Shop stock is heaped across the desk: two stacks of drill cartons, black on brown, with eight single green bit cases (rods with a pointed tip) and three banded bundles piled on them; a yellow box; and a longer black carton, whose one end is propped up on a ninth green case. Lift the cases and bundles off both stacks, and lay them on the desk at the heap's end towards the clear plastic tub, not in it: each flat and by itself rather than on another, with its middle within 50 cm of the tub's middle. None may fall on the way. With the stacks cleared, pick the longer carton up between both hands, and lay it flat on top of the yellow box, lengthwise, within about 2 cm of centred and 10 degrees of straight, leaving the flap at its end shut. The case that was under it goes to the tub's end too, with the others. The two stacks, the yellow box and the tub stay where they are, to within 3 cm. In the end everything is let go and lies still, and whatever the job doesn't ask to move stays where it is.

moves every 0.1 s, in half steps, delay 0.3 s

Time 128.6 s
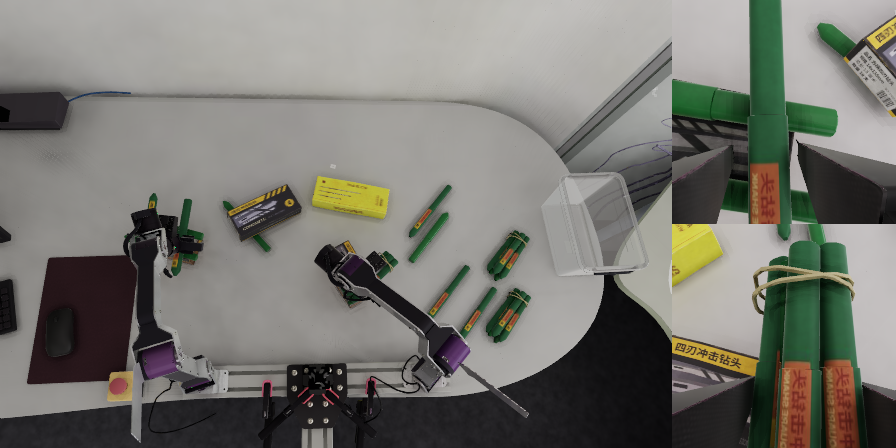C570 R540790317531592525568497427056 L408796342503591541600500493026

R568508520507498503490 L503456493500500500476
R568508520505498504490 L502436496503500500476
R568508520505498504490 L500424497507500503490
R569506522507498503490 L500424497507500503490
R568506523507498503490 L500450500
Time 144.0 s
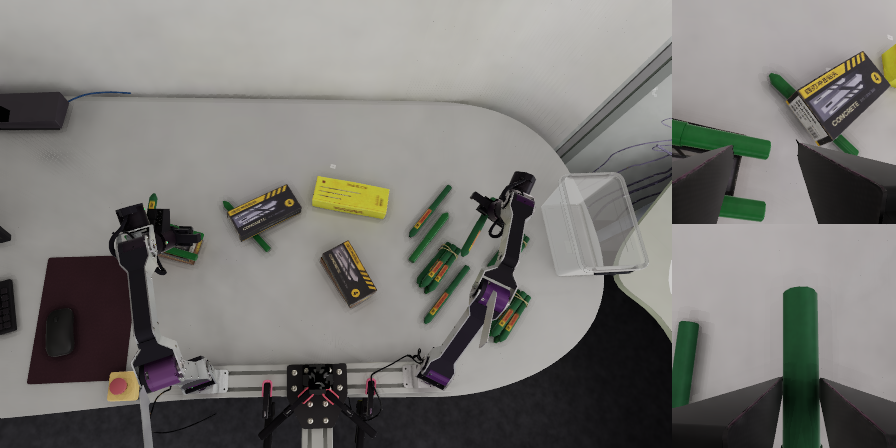C570 R631806370507596528582510443024 L412777343518584552598483494040

R539552497495506493490 L423516491496496512500
R527554496497504495490 L431516493497496510500
R519544496495502496490 L448516493496498508500
R512530496 L462520495496498505500
R506520498 L470526499496498505500
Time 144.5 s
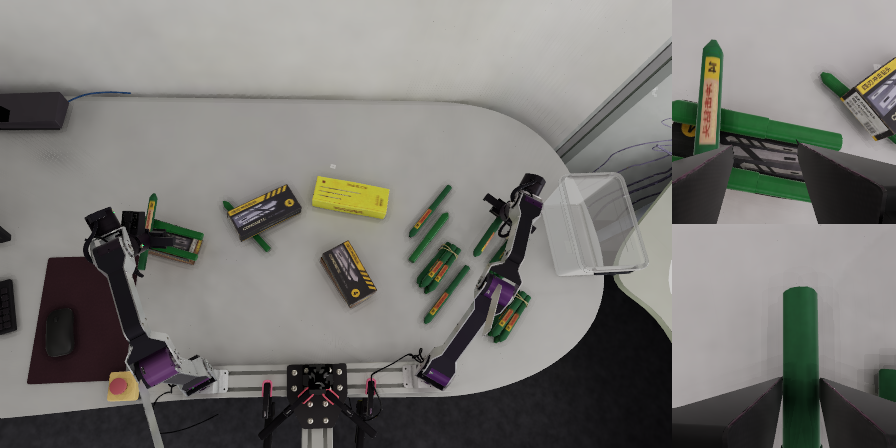C570 R643815370517596524578502438024 L394778342507584553600494496040

R503514498 L474528499495500503500
R504514495 L479528498495500503500
R504512495 L483524497
R503510498 L488522496
R503508498 L493524497
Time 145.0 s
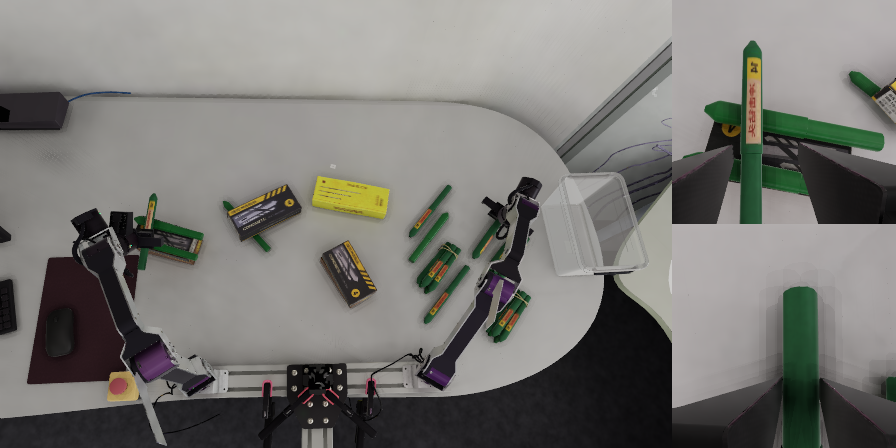C570 R644820370518596523578501437024 L387780343503584554600499496040

R503510498 L497526500
R505512497 L500528500
R503512498 L500526497
R503510498 L501522494494500499500
R505508497 L503516493
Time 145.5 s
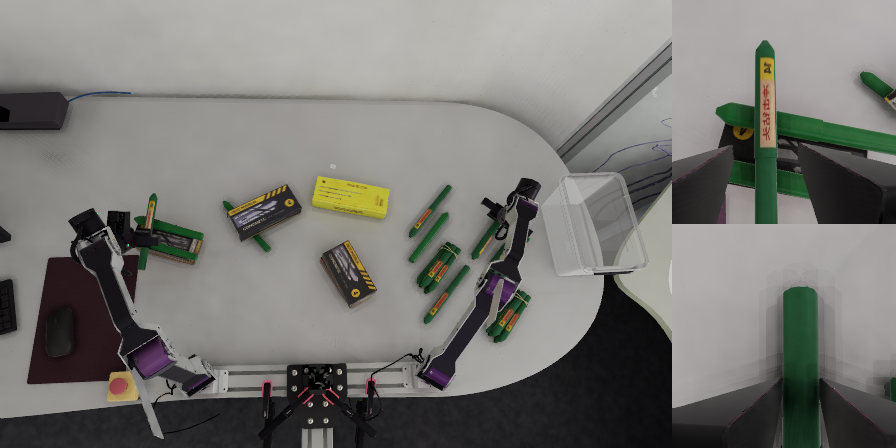C570 R644820370518596523578501437024 L385782344502583555600500497040

R505508497 L503514493
R503508498 L503514493
R502510496 L503514493
R504510495 L503514493
R505508497 L503514493
R505508497 L504510495
R504510495 L502508496
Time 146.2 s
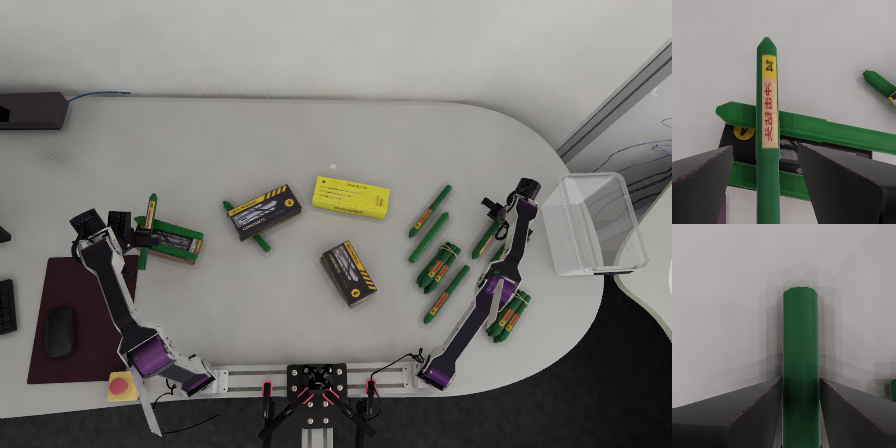C570 R644820370518596523578501437024 L385783344502584555600500497040

R504510495 L502508496
R505508497 L502508496
R505508497 L502508496
R502510496 L502508496
R504510495 L502508496
R505508497 L502508496
R505508497 L503506498
R504510495 L502504499
R504510495
R504510495
